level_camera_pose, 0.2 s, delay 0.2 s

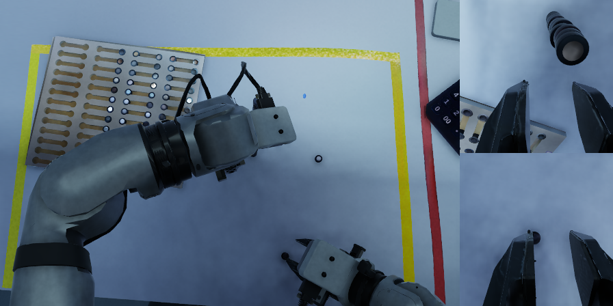R 76 658 -15, -65 67 36, 48 -1 88, 24. L -22 655 122, 1 100 1, 29 0 -96, 29. Camera 689, -3 98 19, 100 3 0
R519664246435567536548499588024 L494664280501600501529500404029

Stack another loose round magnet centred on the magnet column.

R520666242436568534547501588025 L496664281500600501529501404030
